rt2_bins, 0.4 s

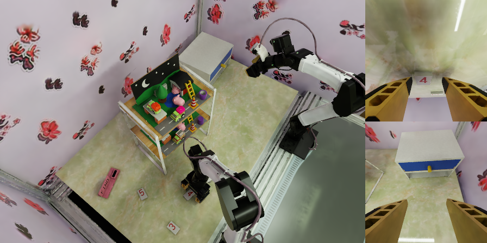R 333 -396 201, 74 1 -67, 1 -100 0, 69. L 238 221 17, 4 38 -92, -99 16 2, 57. Camera 119 448 1024, 31 -42 -86, -81 -59 0

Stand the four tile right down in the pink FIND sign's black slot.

0 128 128 128 128 128 128 64 128 128 128 127 128 128 102
